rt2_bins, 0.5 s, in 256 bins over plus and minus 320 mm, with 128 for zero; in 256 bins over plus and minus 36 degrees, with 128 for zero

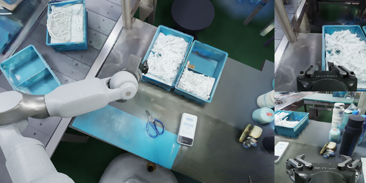R 308 -328 174, 80 25 -55, 29 -96 -2, 102. L 574 288 115, 70 4 -71, 5 -100 -1, 22. Camera 207 144 990, 24 11 -97, 44 -90 0

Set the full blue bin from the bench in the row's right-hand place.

0 128 128 128 128 128 128 0 138 128 117 126 127 124 200
